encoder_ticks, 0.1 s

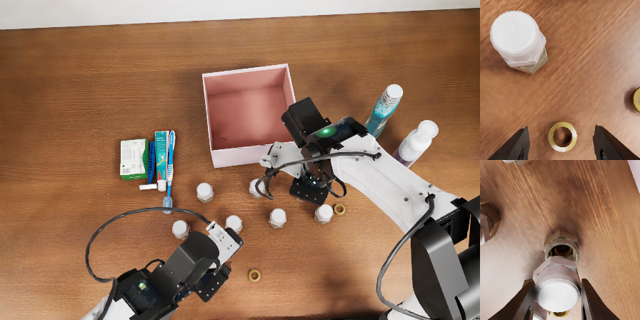R joints 25 99 66 -54 0 -39, 285 -113 69, 2 1 -100, 91 -42 2, 30. L joints -49 57 16 -15 -1 -1, 158 72 42, 38 -41 -83, -74 -68 -1, 43. Camera 18 17 894, 37 0 -93, -4 -100 -2
2332,3178,2800,1434,2051,1601,30,1492,2692,2229,1877,2034,2042,43

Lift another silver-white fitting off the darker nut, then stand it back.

2332,3178,2800,1434,2051,1601,19,1495,2699,2215,1887,2039,2049,44
